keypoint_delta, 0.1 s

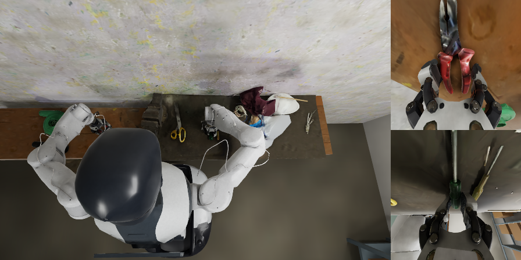R 106 1224 280, 1 97 -24, 100 0 3, 23. L -613 1214 302, 14 98 -15, -64 -3 -77, 72. Camera 1242, 0 97 24, 100 0 0

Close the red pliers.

R500500500523500501477500499 L503500500514501518489498487
